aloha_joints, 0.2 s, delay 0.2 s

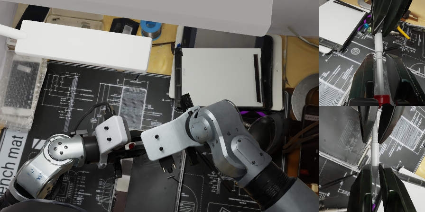R joints -69 -56 52 -12 2 16 73, 274 -69 102, 3 37 -93, 84 50 22, 8. L joints -20 21 -19 -25 -13 43 -39, 254 -33 86, 36 -87 -34, -90 -42 12, 14. Camera 121 -73 819, 27 5 -96, 19 -98 0
[-0.358, 0.360, -0.327, -0.436, -0.232, 0.746, -0.678, 0.17, -1.203, -0.985, 0.916, -0.202, 0.036, 0.284, 1.268, 0.10]

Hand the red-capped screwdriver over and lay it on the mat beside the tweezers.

[-0.361, 0.360, -0.330, -0.436, -0.226, 0.750, -0.669, 0.00, -1.203, -0.986, 0.915, -0.201, 0.035, 0.283, 1.268, 0.36]
